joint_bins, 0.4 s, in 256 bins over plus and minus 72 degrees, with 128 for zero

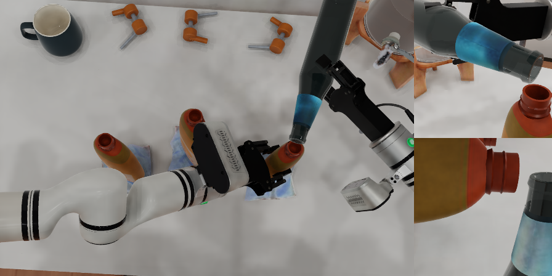R joints -2 101 -94 -68 145 55 -211, 432 -204 258, 76 65 3, -5 1 100, 39. L joints -49 -101 155 96 -12 -23 -45, 309 -145 155, 31 -79 -53, -93 -37 0, 39. Camera 150 -2 853, 28 -3 -96, -1 -100 3

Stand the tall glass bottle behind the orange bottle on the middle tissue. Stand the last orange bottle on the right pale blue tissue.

128 117 115 121 128 113 162 0 128 128 128 128 128 128 128 0
